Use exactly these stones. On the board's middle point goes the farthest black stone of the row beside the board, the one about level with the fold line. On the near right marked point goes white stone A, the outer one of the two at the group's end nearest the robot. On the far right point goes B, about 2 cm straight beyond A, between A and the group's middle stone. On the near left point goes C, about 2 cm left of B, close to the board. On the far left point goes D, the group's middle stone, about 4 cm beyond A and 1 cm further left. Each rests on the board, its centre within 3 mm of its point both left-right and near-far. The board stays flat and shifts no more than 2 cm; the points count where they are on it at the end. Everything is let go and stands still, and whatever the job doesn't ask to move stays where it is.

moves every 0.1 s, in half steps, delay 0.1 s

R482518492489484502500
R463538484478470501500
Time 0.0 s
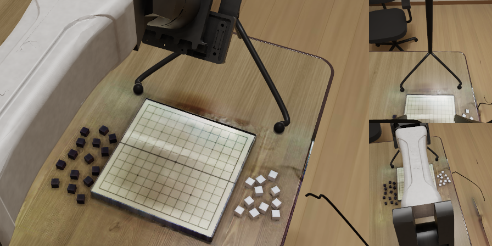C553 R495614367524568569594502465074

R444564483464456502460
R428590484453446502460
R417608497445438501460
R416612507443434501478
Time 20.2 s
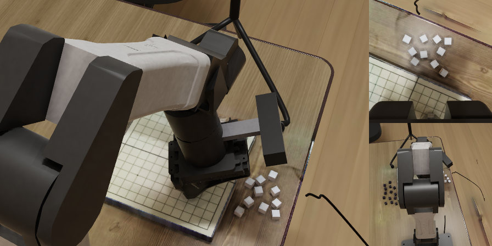C553 R496667346526597501503500400008

hold
R500496500500500500518
R500494500500500500518
R500494500500500500512
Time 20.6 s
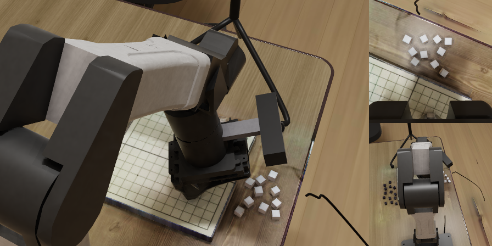C553 R496667346526597501503500400028

R500494500
R499474498
R499452498
R506438490498506501500
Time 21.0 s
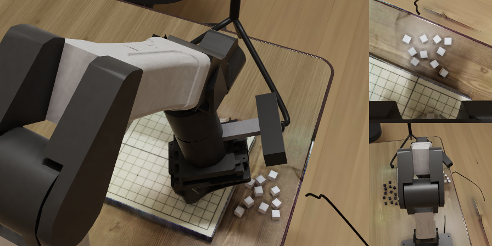C553 R496666346525597500503499400026

R516426484498512501500
R552438477497536502491
R582454469495558503491
R612476470497576502500
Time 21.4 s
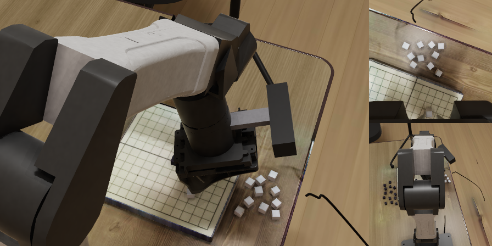C553 R503658345525597497490499401015

R623498473497582502500
R604512489503568498500
R588512505509550492500
R540518509508526493500
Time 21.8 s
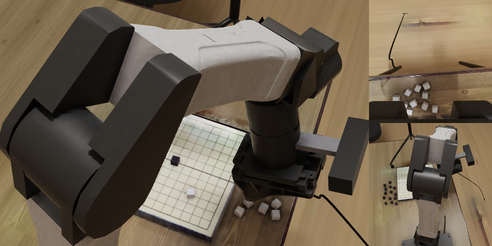C553 R520661342521597487454498411017

R511524512504512495500
R503520510502506496500
R499518503
R500514500
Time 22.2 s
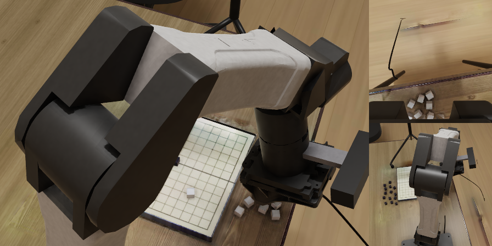C553 R521664343522597487450500414017

R501508502
R500506500
R500504500
R499504498
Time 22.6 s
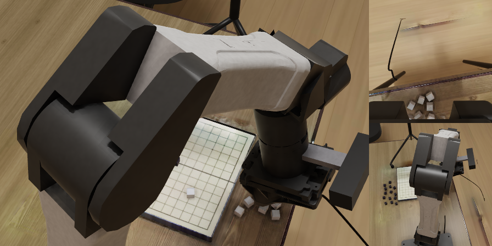C553 R522664343523597487449501414017

R499504498
R499504498
hold
hold
hold
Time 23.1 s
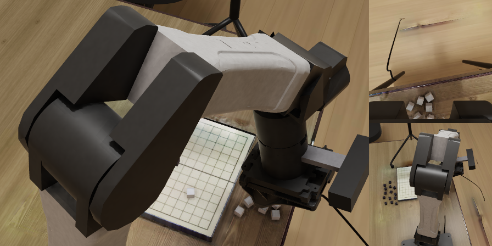C553 R521665343523597487449500414017

hold
R497506499498490501500
R497512499497480502500
R497518499497480502500
R498518501497482502500
R502514503500494500500
R504508507503504498500
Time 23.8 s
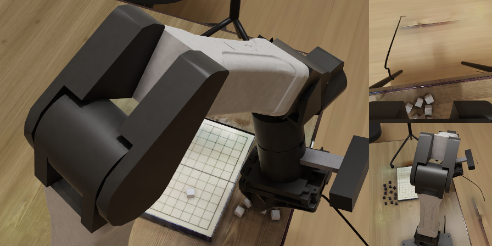C553 R521668343522597487454499411017

R503504505
R502502503
hold
hold
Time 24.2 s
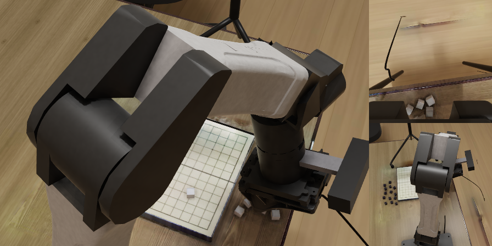C553 R521669343523597487453500412017

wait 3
R500502500
R500504500
R500508500
R500510500
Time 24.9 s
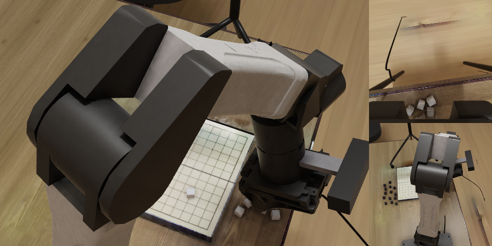C553 R521669343523596488452500412017

R500512500
R501512502
R501508502
R501506502
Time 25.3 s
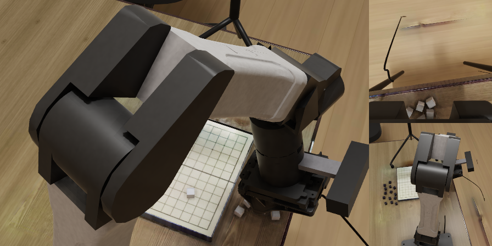C553 R521670343523596488452500412017

hold
hold
hold
R497502499499500503489
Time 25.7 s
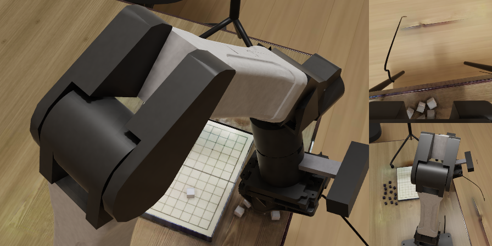C553 R521670344523596488452501412017

R497502499499500503489
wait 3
R495470496
R493442492498500504500
R483418494496500505500
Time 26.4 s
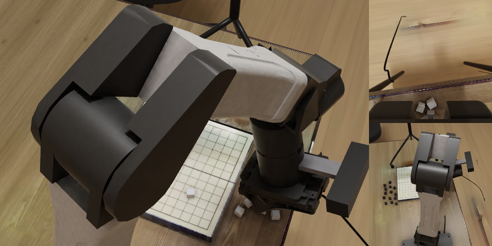C553 R521670343522597486452498412008

R479398500498498504500
R455408535498496501500
R431424565497494502500
R416454599500494500500
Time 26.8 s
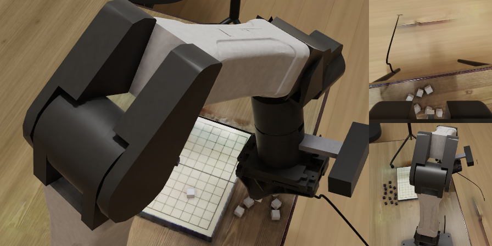C553 R516660348520597485455495411008

R414478612502498496500
R444504599508504493500
R472512583514506492500
R494516542510508494500
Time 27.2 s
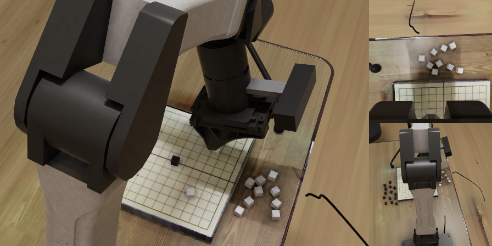C553 R502661364522597487461496408008

R506520519507508496500
R506516510505506497500
R505514504
R504508502
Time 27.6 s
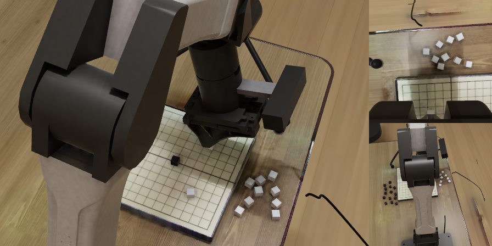C553 R503664365523597487458498409008

R505502504
R505500504
R504500502
hold
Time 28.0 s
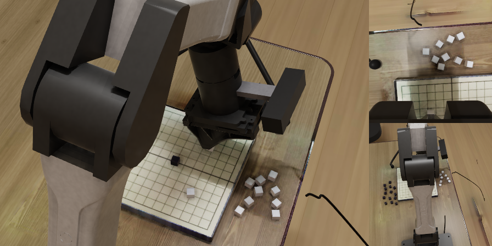C553 R503664366523597488458499409008

hold
R503496501
R503496501
R503496501
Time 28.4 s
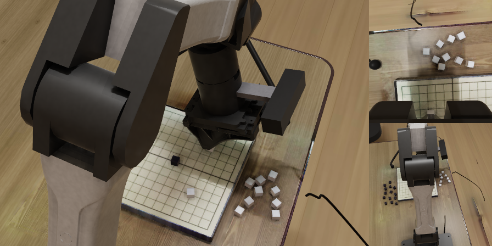C553 R503665366523597488458499409008

R503496501
R501496502
R500496500
R502496499
R503500501
R502506503
R505510504
R504512502
R503514501
R502514499
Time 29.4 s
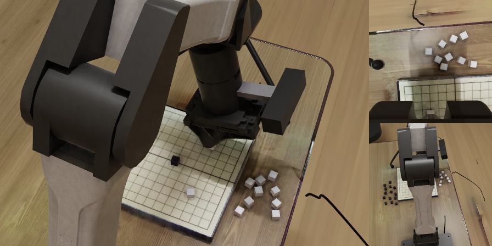C553 R503665367524597490457501410008

R501514497
R501512497
R500512496
R501510497
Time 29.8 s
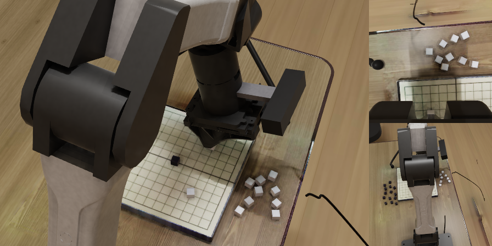C553 R503665367524597490457501410008

R501512497
R501510497
R501508497
R501504497
hold
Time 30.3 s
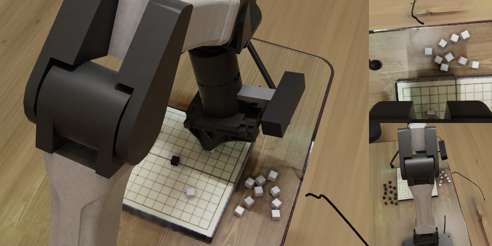C553 R503666367523597489457500410008

hold
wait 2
R500496500499500498523
R500494500499500498523
R500494500499500498515
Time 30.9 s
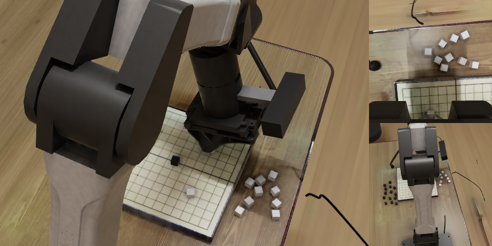C553 R503667367523597489457500410033

R500494500
R499472498
R499448498
R502434487498490501500
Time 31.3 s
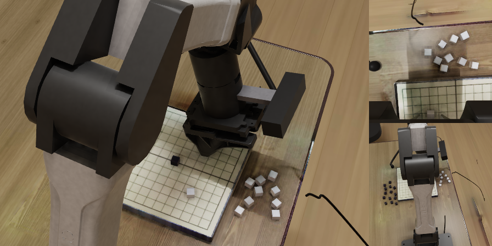C553 R503666366523597487457498410031

R509424479498482501500
R512434472504452502493
R513444470510424506493
R522456458512394505500
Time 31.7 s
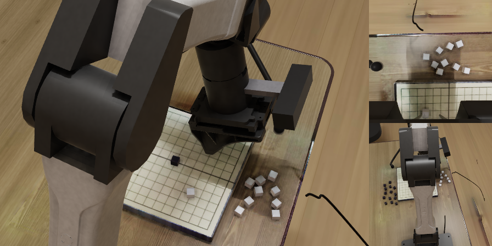C553 R506660362523597489470497405022

R528470445511374503500
R539478443512364500500
R545478449516360496500
R545482462519372494500
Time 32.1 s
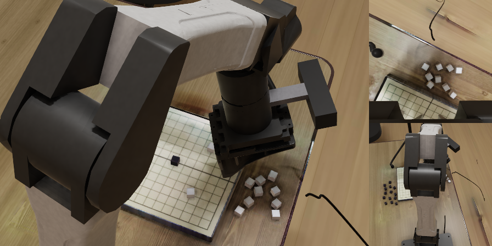C553 R510660349520598502525497403024

R544486472520386491500
R531502487518422495500
R521514497512452497500
R511514507509480495500
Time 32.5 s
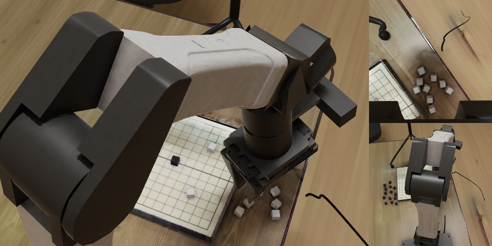C553 R516662342515598513560502420024

R506512515505500493500
R503510514503504494500
R500510512504502495500
R501508509
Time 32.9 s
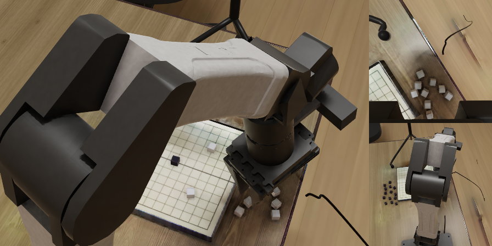C553 R517664343518597515560502420024

R497504506
R500500507
R500500507
R498500508
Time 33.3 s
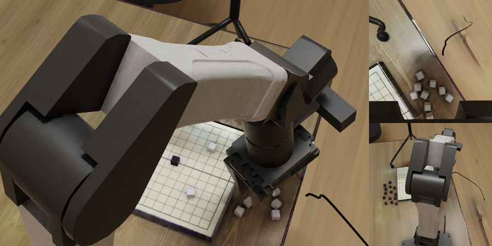C553 R517665343518597516560502420024

R497500506
R496500505
R498500504
hold
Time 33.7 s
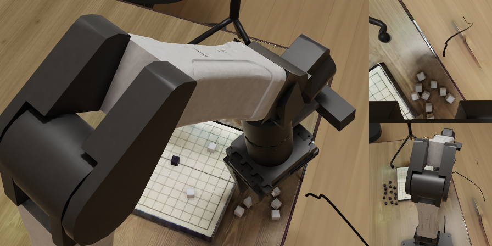C553 R517665344518597516560502420024

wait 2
R500506504
R501514506
R501518506
R502524503
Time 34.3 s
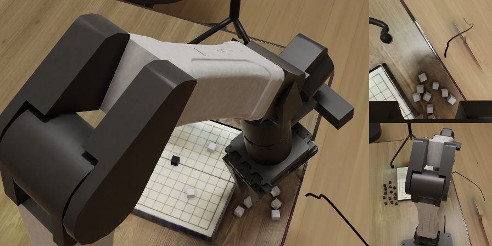C553 R517666345519597517560502420024

R500522500
R501520502
R501518502
R501516502
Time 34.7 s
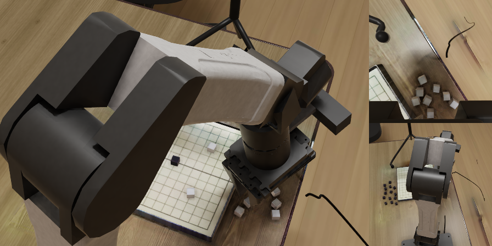C553 R517669345519597516560502420024

R500514500
R500510500
R500508500
R500506500
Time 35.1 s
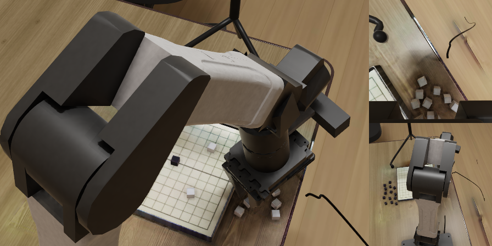C553 R517670345519597517560502420024

R499506498
R499506498
R498506497
R499504498
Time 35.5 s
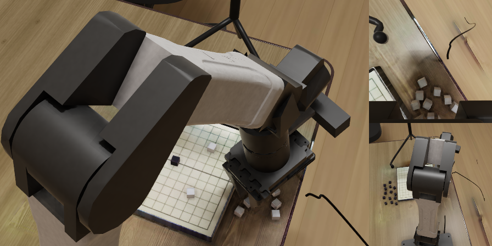C553 R517670345519597517560502420024

hold
hold
hold
hold
R500500500500500500483
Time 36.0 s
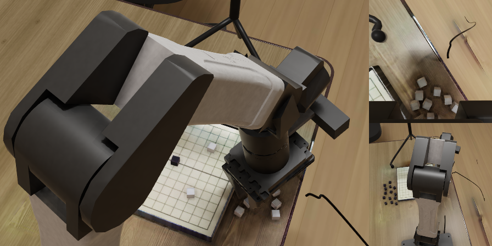C553 R517671345519597516560502420024

R500498500500500500483
R500498500500500500494
hold
hold
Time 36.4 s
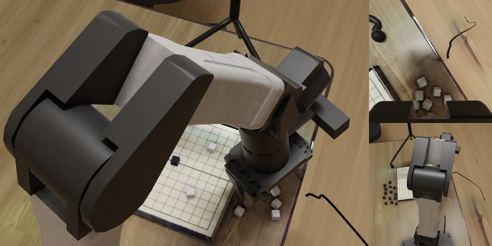C553 R517671345518597516560502420008

hold
R498470497498500501500
R494442494
R485420490496498505500
R479402491497496502500
R434412501500472504500
R388432506502450508500
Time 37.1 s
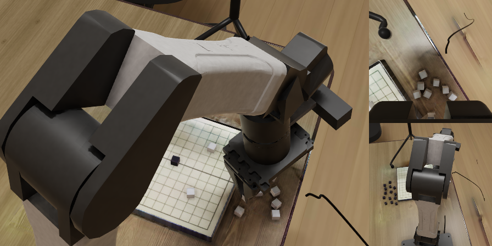C553 R514662344516598514562501422008

R354458531510442506500
R340478546515442503500
R350494540511446498500
R369498536509450495500
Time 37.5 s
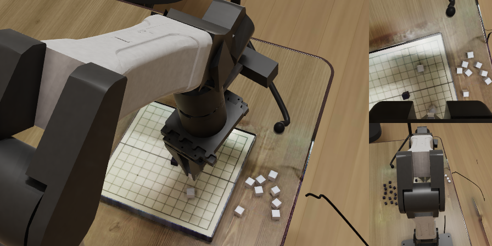C553 R490659350510597520585502447008

R409510527506466494500
R442518519503478498500
R476520511503492498500
R498520508
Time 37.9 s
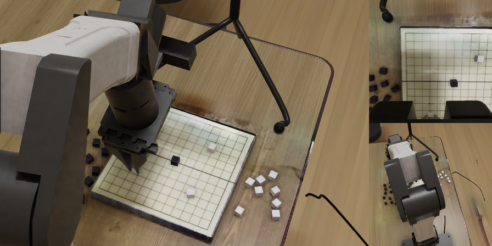C553 R476661352506597522593502464008

R503520505
R505516504
R505508504
R505504504
